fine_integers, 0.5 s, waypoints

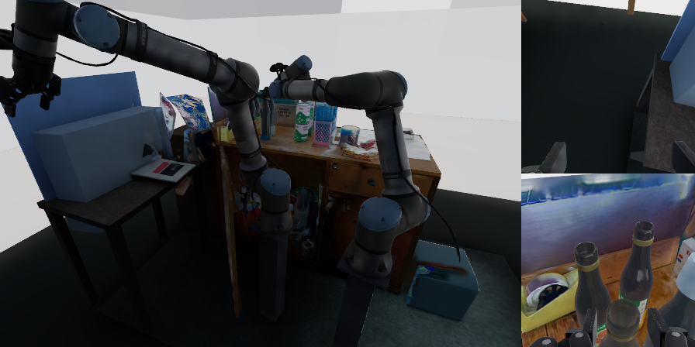R 455 533 959, 20 80 -56, 97 -24 0, 47. L -538 649 1045, -23 46 -86, 92 40 -3, 88. Camera -753 -248 1201, 74 50 -45, 56 -83 0
45491,53296,95927,-18550,-14566,-9825,4724,-53838,64907,104535,-14580,-22131,-3723,8758

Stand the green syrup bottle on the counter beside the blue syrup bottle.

42572,46186,92645,-18825,-14494,-9681,4956,-53836,64930,104514,-14584,-22153,-3720,8760
